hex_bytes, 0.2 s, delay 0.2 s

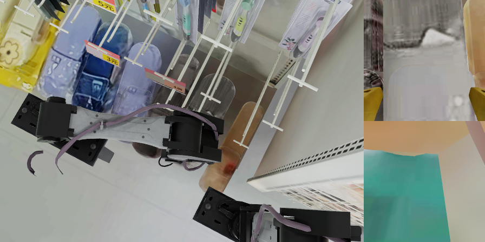R 510 680 50, 40 56 72, 87 2 -50, 94. L 38 1344 207, 26 85 46, 86 2 -51, 94. Camera 1477, 0 98 18, 100 0 0

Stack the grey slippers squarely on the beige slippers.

800800800800800800000800804805800800800000
